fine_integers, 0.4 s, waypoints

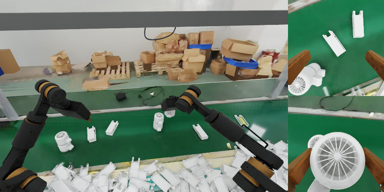R 676 -138 172, 62 15 -77, 24 -97 0, 59. L 589 331 172, 41 -11 -90, -26 -97 0, 72. Base. Camera 54 1 654, 84 1 -54, 1 -100 -1
67580,-13773,17192,-28584,-3424,-10264,5900,58886,33071,17191,29887,-3908,6698,7200,0,0,0

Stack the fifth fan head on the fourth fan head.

69704,-8360,16074,-28551,-3461,-10248,4900,58876,33089,17191,29887,-3896,6690,7200,-1,1,21
